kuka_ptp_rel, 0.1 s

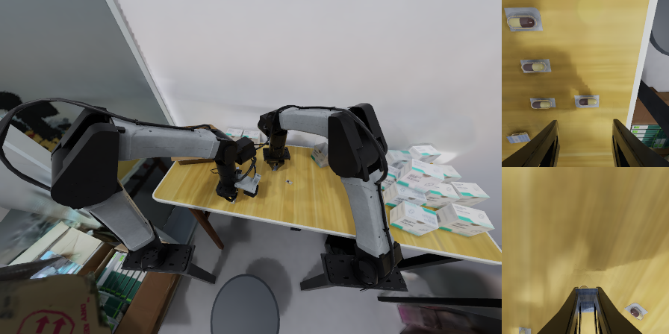R joints 34 130 107 -67 -1 28, 360 -65 38, -2 1 -100, 10 -99 -2, 15. L joints -45 100 66 -57 0 53, 214 97 49, -1 1 -100, -99 13 1, 47. Camera -83 -11 553, 65 7 -76, 7 -100 -4

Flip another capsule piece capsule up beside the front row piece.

R: PTP_REL {A1 -0.95, A2 -5.28, A3 -7.16, A4 6.37, A5 -3.00, A6 2.81}
R: GRIP(7.3)
L: PTP_REL {A1 0.63, A2 -3.20, A3 -1.12, A4 0.94, A5 1.25, A6 -0.76}
L: GRIP(47.8)
